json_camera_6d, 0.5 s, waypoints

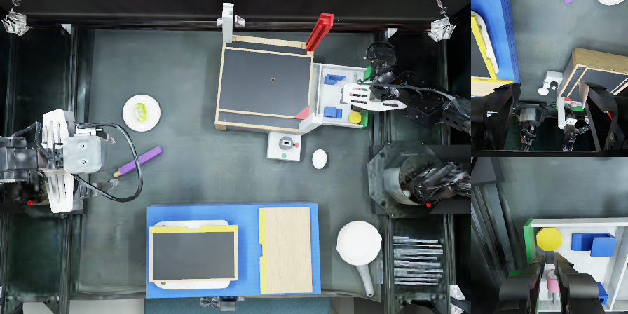R 324 -134 825, -1 1 100, -99 -11 -1, 11. L -222 8 552, 47 1 88, -12 -99 8, 64. Camera 848, 2 -8 -100
{"right": {"position": [0.324, -0.134, 0.825], "rotation": [-0.114, 0.993, -0.007, -0.993, -0.114, -0.009], "gripper": 0.011}, "left": {"position": [-0.222, 0.008, 0.552], "rotation": [-0.875, 0.145, 0.461, -0.123, -0.989, 0.077], "gripper": 0.064}}

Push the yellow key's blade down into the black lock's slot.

{"right": {"position": [0.321, -0.141, 0.796], "rotation": [-0.113, 0.994, 0.010, -0.993, -0.113, -0.021], "gripper": 0.000}, "left": {"position": [-0.222, 0.008, 0.552], "rotation": [-0.876, 0.144, 0.460, -0.122, -0.989, 0.078], "gripper": 0.064}}
